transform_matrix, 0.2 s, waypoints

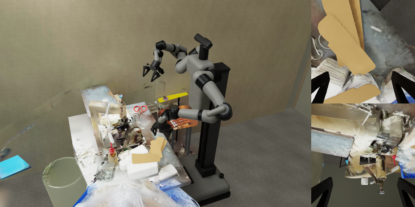R 305 -204 362, 60 21 -77, -37 93 -4, 89. L 342 195 145, 1 -2 -100, -70 71 -2, 84. Camera 812 1451 1320, -27 -78 -56, -95 32 0
right matrix: -0.705 -0.373 0.603 0.305 -0.312 0.927 0.208 -0.204 -0.637 -0.042 -0.770 0.362; gripper: 0.089
left matrix: -0.713 -0.702 0.010 0.342 -0.702 0.712 -0.021 0.195 0.008 -0.022 -1.000 0.145; gripper: 0.084

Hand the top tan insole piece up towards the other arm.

right matrix: -0.704 -0.421 0.571 0.306 -0.354 0.906 0.231 -0.196 -0.615 -0.040 -0.787 0.349
left matrix: -0.642 -0.766 0.023 0.350 -0.767 0.642 -0.019 0.196 0.000 -0.030 -1.000 0.138
